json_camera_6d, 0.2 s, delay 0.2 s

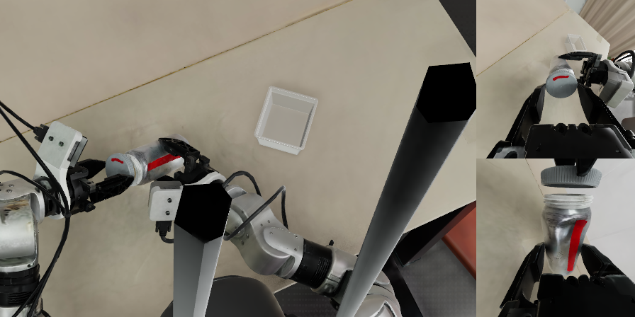R -112 2 1054, -71 -45 54, 20 -86 -47, 53. L -171 20 992, 63 -24 74, 77 35 -54, 50. Camera 1078, 0 -35 -94
{"right": {"position": [-0.112, 0.002, 1.054], "rotation": [-0.676, 0.225, -0.701, 0.196, -0.862, -0.466], "gripper": 0.053}, "left": {"position": [-0.171, 0.020, 0.992], "rotation": [0.129, -0.905, -0.405, 0.766, 0.350, -0.539], "gripper": 0.050}}

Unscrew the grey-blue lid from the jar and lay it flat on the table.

{"right": {"position": [-0.108, -0.001, 1.056], "rotation": [-0.689, 0.213, -0.693, 0.202, -0.862, -0.466], "gripper": 0.012}, "left": {"position": [-0.173, 0.022, 0.984], "rotation": [0.130, -0.903, -0.409, 0.756, 0.357, -0.548], "gripper": 0.008}}
